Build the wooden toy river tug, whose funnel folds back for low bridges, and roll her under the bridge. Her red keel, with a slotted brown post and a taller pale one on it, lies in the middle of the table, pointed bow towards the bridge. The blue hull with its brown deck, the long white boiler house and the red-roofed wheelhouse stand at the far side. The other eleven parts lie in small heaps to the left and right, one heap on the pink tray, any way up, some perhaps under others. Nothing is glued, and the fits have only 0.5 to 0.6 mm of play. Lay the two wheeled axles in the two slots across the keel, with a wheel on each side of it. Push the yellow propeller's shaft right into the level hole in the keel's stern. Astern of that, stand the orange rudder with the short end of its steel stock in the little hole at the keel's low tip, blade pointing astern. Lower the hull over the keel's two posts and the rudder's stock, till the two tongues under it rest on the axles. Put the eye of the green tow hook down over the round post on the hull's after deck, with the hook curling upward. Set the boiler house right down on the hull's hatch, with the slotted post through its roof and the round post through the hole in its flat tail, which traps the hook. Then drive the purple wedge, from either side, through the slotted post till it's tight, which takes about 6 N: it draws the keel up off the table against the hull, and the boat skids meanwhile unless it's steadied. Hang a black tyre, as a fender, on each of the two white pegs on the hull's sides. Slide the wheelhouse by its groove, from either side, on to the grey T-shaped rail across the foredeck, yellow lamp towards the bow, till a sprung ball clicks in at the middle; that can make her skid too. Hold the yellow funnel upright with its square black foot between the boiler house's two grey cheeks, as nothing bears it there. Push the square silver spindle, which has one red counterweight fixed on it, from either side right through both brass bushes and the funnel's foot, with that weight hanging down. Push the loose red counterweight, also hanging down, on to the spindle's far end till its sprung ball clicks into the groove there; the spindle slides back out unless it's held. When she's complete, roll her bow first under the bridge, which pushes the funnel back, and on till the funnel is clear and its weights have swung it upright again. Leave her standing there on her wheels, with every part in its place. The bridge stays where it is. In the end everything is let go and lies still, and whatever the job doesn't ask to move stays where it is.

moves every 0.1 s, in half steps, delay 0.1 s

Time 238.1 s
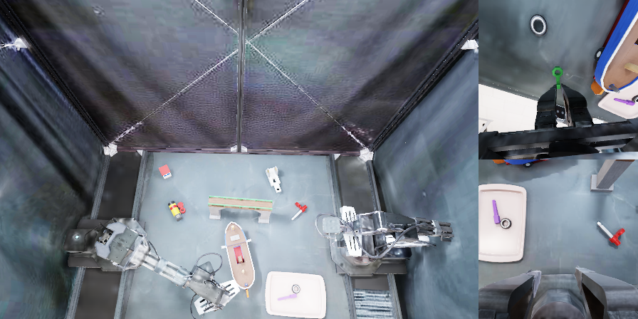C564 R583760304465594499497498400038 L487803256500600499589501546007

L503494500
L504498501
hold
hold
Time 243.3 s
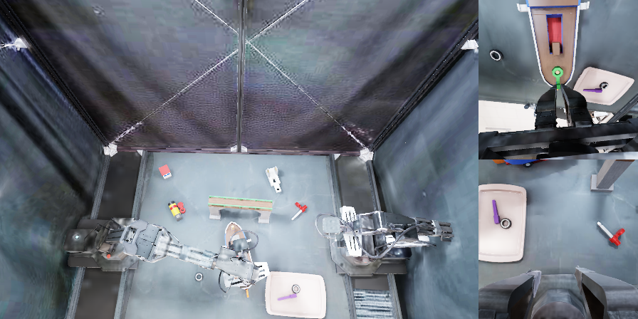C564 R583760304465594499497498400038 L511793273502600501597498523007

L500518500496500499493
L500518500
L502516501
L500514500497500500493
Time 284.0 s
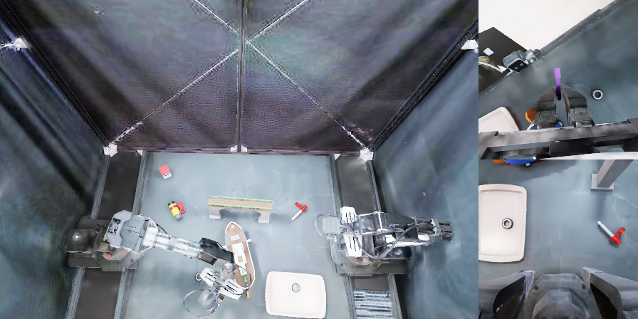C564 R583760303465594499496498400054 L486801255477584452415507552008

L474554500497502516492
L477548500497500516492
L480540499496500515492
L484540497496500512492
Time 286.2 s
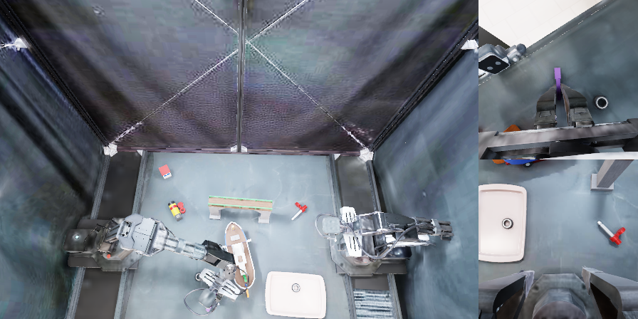C564 R583760303465594499496498400054 L482812255470581450416501554008

L500500500500500500512
hold
hold
hold
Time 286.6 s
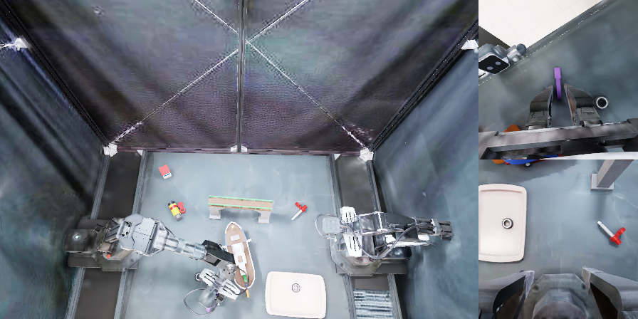C564 R583760303465594499496498400054 L482812255469581450416501554023

hold
L502494504
L504488508
L510478513
L513470518
L521460519
L523454519
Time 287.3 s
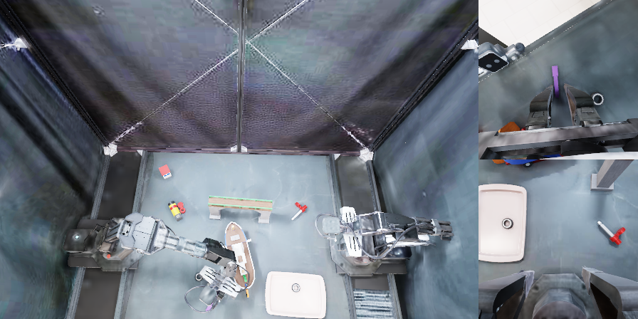C564 R583760303465594499496498400054 L482811258467580450416499554023

L520460511
L515470504501498493500
L511478499501498493500
L510482498
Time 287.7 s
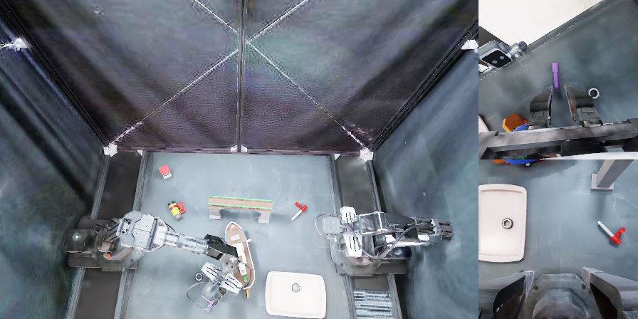C564 R583760303465594499496498400054 L483808260468580450416499554023

L508482499
L508482499
L506488499
L504492498
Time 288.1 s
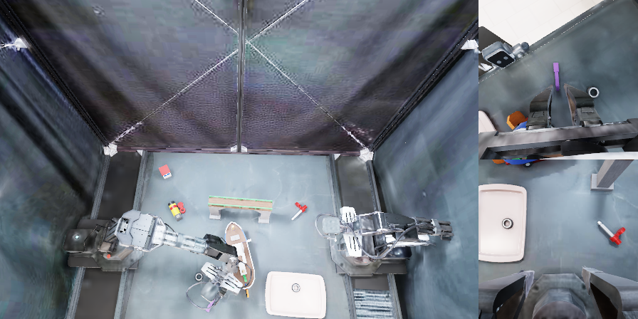C564 R583760303465594499496498400054 L484806260469581450415501553023

L503496497
hold
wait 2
L499490492514502496500
L496484486528504491500
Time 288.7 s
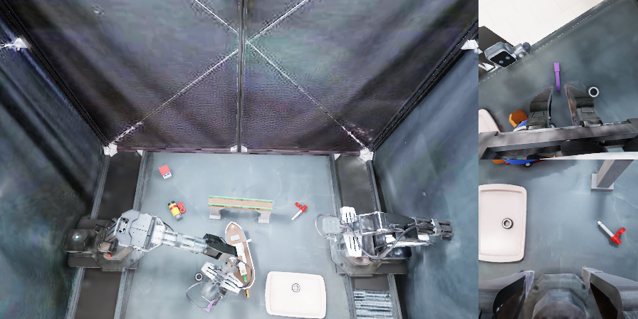C564 R583760303465594499496498400054 L485805261470582451415501552023

L493480474535506485500
L491480467538508482500
L491484467539506480511
L491486472539504477511
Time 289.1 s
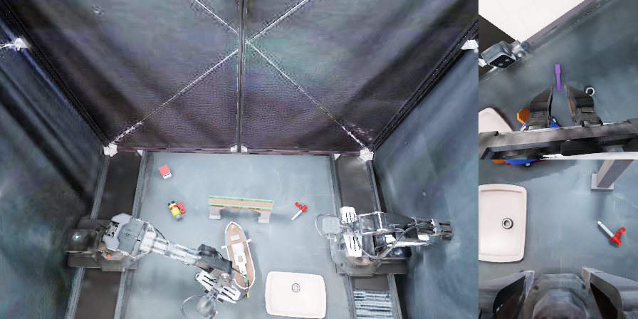C564 R583760303465594499496498400054 L484802257477593470415496552026

L489494473540504476506
L489498473539504475500
L482510475537504476500
L481516479532504480500
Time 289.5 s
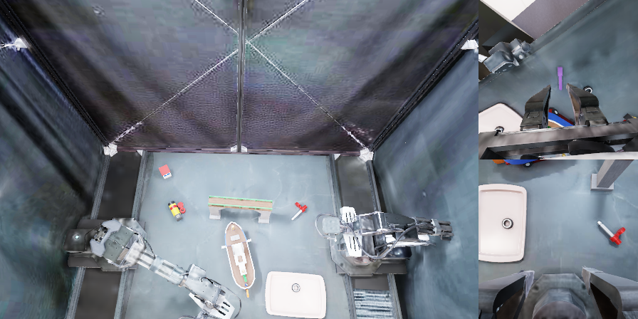C564 R583760303465594499496498400054 L482800252491599493414496551034

L482516488525504485500
L485516493520504488500
L487516497517504488500
L485518496514504489500
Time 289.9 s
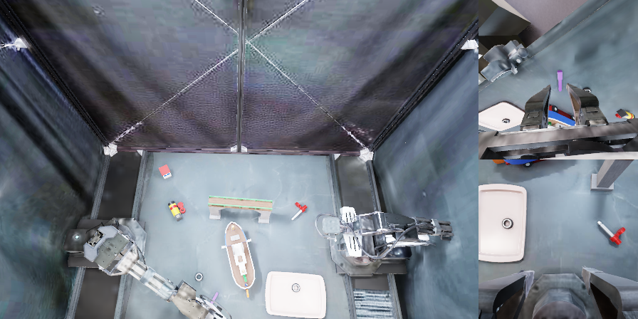C564 R583760303465594499496498400054 L480802249501600507414497551034

L485520496515504491500
L485520496515504491500
L487516497511502496500
L490514500507504498500
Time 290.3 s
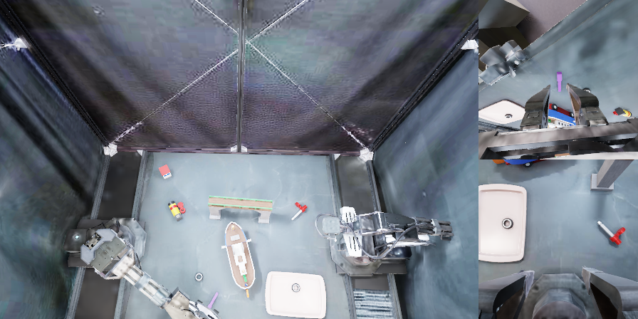C564 R583760303465594499496498400054 L479803248508599514414499551034

L493514502
L493514505
L493512502
L493512502
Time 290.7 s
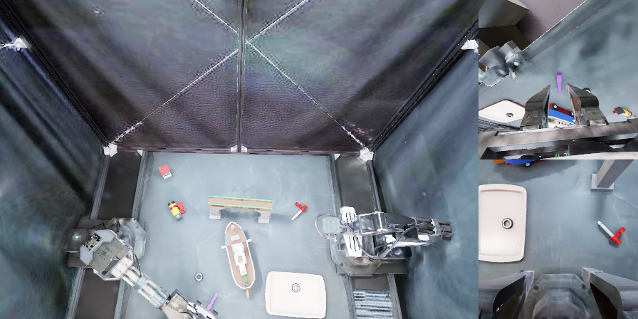C564 R583760303465594499496498400054 L478803248509598515414500551034

L494510501
L496508499
L496506502
L499506502
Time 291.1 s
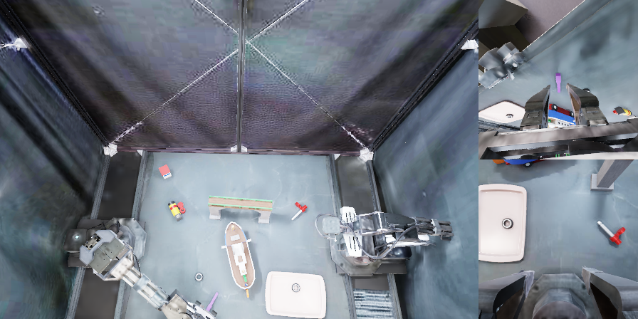C564 R583760303465594499496498400054 L478804248509598516415499552034

L499506502
L499504502
L499502502
hold
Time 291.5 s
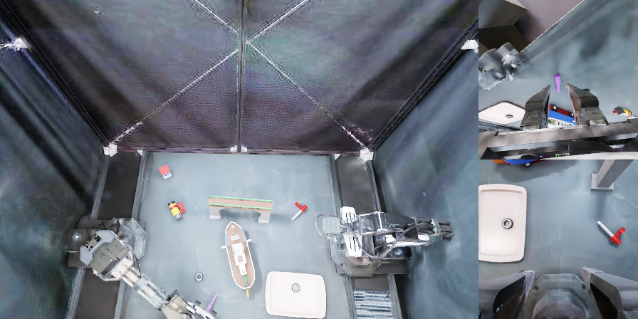C564 R583760303465594499496498400054 L477805248509598516415499552034

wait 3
L502516501
L503530503
L503538505
L503538505503498500500
L504532508
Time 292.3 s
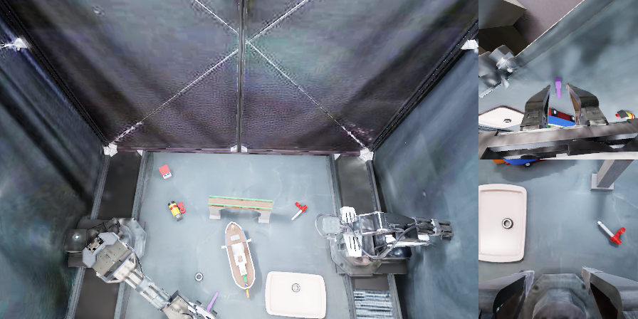C564 R583760303465594499496498400054 L477810248508598517415498552034

L505524507
L503512505
L502504504
hold
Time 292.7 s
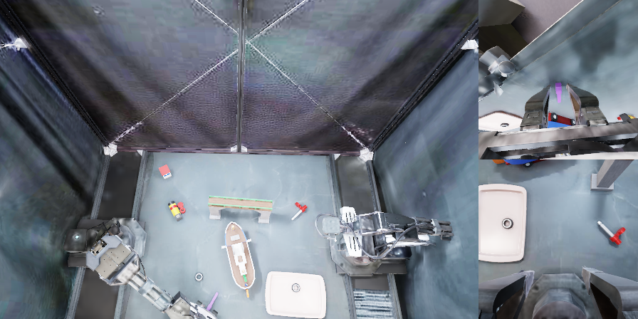C564 R583760303465594499496498400054 L478814248508598518414498552034

L502500504
L502500504500500500465
L502500504500500500465
L503500503500500500480
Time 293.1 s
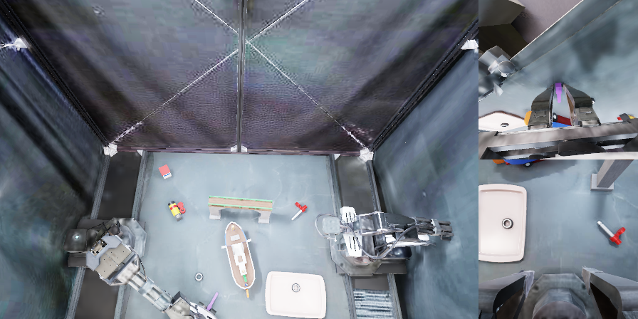C564 R583760303465594499496498400054 L478814248509598518414498552016

L502500501500500500488
L500500503500500500488
L502500501500500500488
L502480501
L502462501
L503442500
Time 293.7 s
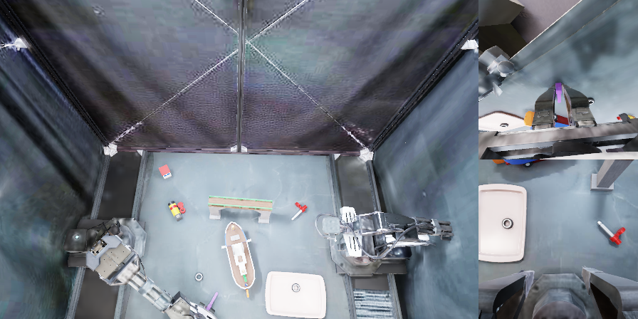C564 R583760303465594499496498400054 L477813249508598519414497552012

L509426495
L511440493495500496490
L511462493495500496490
L511476493495500496490
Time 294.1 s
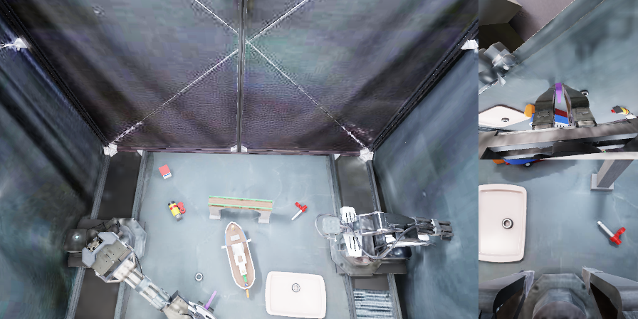C564 R583760303465594499496498400054 L476807249506598520414495552012

L509478495497500495490
L511478493497500495490
L509478495497500495490
L509482495
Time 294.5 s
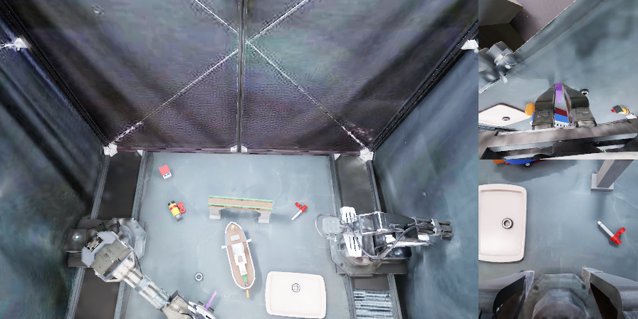C564 R583760303465594499496498400054 L477806249507598519414496552012

L505490497
L504496498
hold
hold
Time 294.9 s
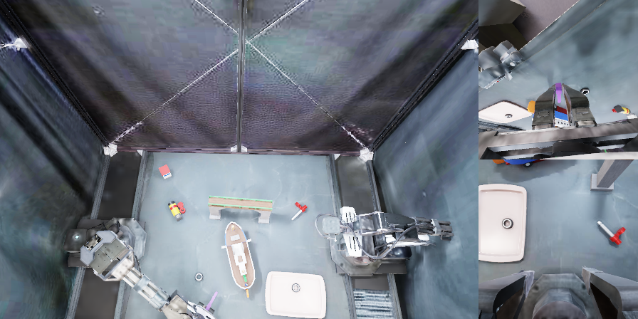C564 R583760303465594499496498400054 L478804249508598518415498552012

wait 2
R480504486496486502500 L516480513496510499490
R463508473492474504500 L530460524493522499490
R443510462486468504500 L538450539491530498490
R434510457484466507500 L540450545491532498490
R426508458483468512500 L531458548493534499490
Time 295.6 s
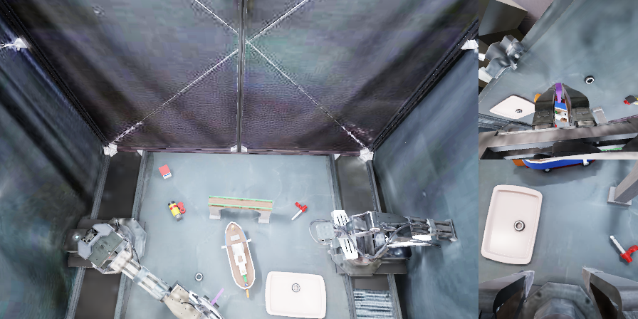C564 R576761298464593489513493401054 L483797253512598513424501564012

R422502460482468516500 L523466552496534502490
R445498473484480513500 L511484534499522502490
R442494476486484517460 L501494537499520504490
R429494476485482521460 L497500542501526506490
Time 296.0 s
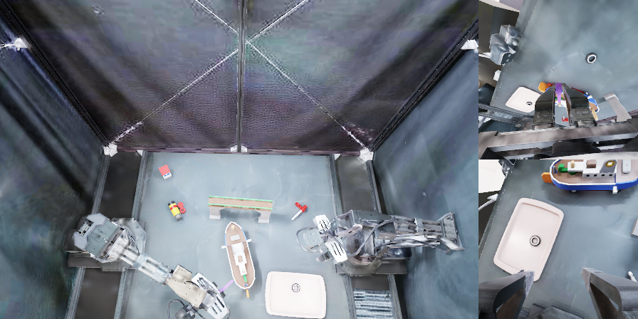C564 R565763292462589474531486406047 L488790261515598508437504578012

R438494481488484518467 L497502539501522506490
R435496488488488521486 L496506546502520507490
R424494490489486527500 L494512546501524508490
R424496492490488525500 L490514544501522508490
